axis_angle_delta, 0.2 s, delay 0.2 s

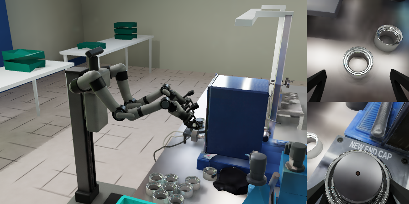R 726 -18 104, 77 27 -58, 33 -94 -1, 67. L 656 227 102, 82 6 -57, 9 -100 1, 88. Base. Camera 962 -1671 855, -28 90 -34, 95 30 0

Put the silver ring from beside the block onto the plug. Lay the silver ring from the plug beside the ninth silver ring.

right position: 0.0 0.0 0.0; gripper: 9.0
left position: 0.0 0.0 0.0; gripper: 9.0
base: 0.0 0.0 0.0
